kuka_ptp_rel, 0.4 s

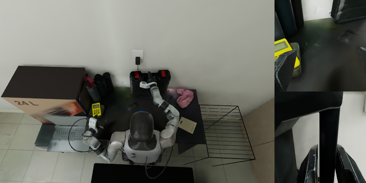R joints -68 -30 48 12 -33 35 11, 483 -37 255, 96 27 2, -2 -1 100, 18. L joints 16 20 74 -37 -19 48 -84, 166 286 143, 89 -36 -26, -36 -93 6, 82. Camera -191 12 1146, 50 3 -87, 4 -100 -1

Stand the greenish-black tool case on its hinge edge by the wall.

R: PTP_REL {A1 -2.69, A2 -0.41, A3 -0.86, A4 -1.36, A5 0.39, A6 1.60, A7 6.21}
R: GRIP(38.2)
